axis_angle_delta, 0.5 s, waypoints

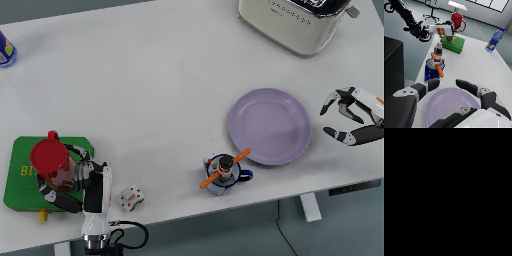R 403 -292 224, 0 97 -24, 96 7 27, 23, tips -8 109 204, -9 156 207, -16 119 145, -37 124 145, -55 128 144. L 424 227 175, 52 68 51, 78 -62 3, 69, tips -16 101 185, -14 195 188, 1 134 131, 21 141 129, 39 150 128. Camera 148 9 948, 37 -7 -93, -18 -98 0

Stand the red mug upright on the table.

right position: 0.0 0.0 0.0; rotation: 0.84 -0.54 0.06 0.1; gripper: 2.9; thumb: 0.0 0.0 0.0; index: 0.0 -0.1 0.0; middle: 0.0 0.0 0.0
left position: 1.6 -4.1 2.9; rotation: 0.74 -0.31 -0.60 26.6; gripper: 2.5
